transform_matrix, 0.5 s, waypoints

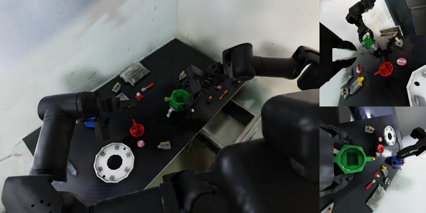R 434 123 76, 2 67 -74, 100 0 2, 84. L 417 335 148, 34 -75 -56, 47 66 -59, 23. Camera -29 326 767, 54 -12 -83, -21 -98 1
right matrix: -0.011 1.000 0.019 0.434 0.743 -0.004 0.669 0.123 0.669 0.022 -0.743 0.076; gripper: 0.084
left matrix: -0.812 0.472 0.345 0.417 0.062 0.657 -0.752 0.335 -0.581 -0.588 -0.562 0.148; gripper: 0.023

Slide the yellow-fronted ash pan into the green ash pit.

right matrix: 0.002 1.000 0.007 0.433 0.734 -0.006 0.680 0.127 0.680 0.004 -0.734 0.066; gripper: 0.042
left matrix: -0.813 0.469 0.344 0.416 0.062 0.657 -0.751 0.335 -0.579 -0.590 -0.563 0.147; gripper: 0.024
